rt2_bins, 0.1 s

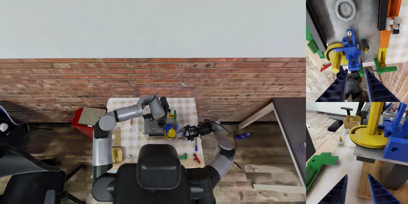R 323 -199 119, -18 93 -32, 97 22 10, 39. L 384 -93 267, 2 -22 -98, 100 -9 4, 33. Camera 25 -4 1296, 45 0 -89, -1 -100 0

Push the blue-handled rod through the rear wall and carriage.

0 128 126 127 127 125 131 160 130 131 131 128 126 126 176
